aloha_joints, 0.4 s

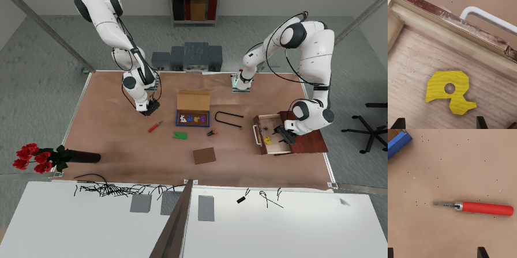R joints 4 -6 21 -137 3 131 -26, 434 -320 222, 0 0 -100, 76 -65 0, 81. L joints 31 21 -17 -107 2 131 72, 632 664 194, 9 -11 -99, -85 -53 -2, 68. Camera 854 35 1063, -31 -2 -95, -2 100 -1
[0.534, 0.374, -0.299, -1.873, 0.033, 2.292, 1.250, 0.77, 0.067, -0.112, 0.372, -2.387, 0.054, 2.286, -0.461, 0.91]

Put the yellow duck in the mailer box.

[0.559, 0.356, -0.324, -1.885, -0.023, 2.273, 1.291, 0.78, 0.067, -0.112, 0.372, -2.387, 0.054, 2.286, -0.461, 0.91]
